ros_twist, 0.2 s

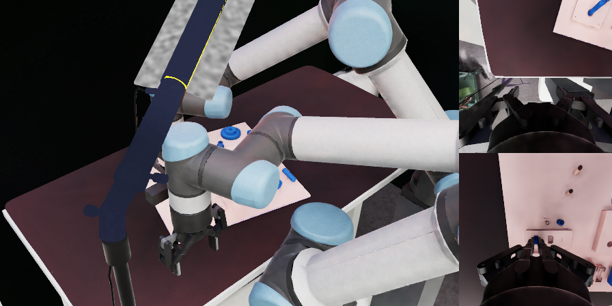R 491 254 39, -2 0 -100, -26 -97 0, 8. L 149 442 151, -1 -1 -100, 0 -100 1, 85. Camera -401 825 925, 60 -52 -61, -66 -76 -1

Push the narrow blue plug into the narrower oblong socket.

right_twist: {linear: {x: -0.001, y: -0.003, z: 0.036}, angular: {x: -0.01, y: -0.01, z: 0.00}}
right_gripper: {position: 0.023}
left_twist: {linear: {x: 0.000, y: 0.000, z: 0.000}, angular: {x: 0.00, y: 0.00, z: 0.00}}
left_gripper: {position: 0.085}
